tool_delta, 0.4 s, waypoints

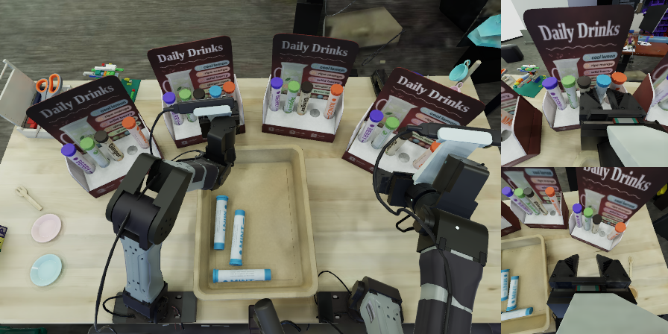R 328 659 285, 10 71 70, 99 0 -13, 49. L -108 716 550, -16 16 97, 99 6 15, 26. Camera 844, -1 90 43, 100 2 0

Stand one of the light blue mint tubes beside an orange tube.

R500500500500500500501 L500500499501499500513
